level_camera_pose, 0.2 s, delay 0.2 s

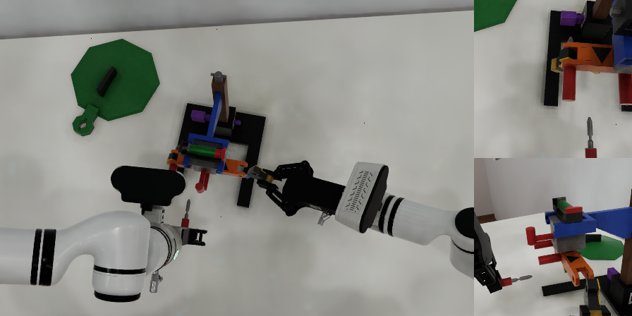R 49 933 249, -83 42 37, 42 3 91, 12. L -88 955 163, 7 98 19, 99 -4 -14, 11. Camera 1038, 0 96 29, 100 0 0
R512733312417542537542503591012 L478739291507598519599496486011

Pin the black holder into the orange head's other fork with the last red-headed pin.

R512733312417542537542503591000 L491733291508598520598496481000
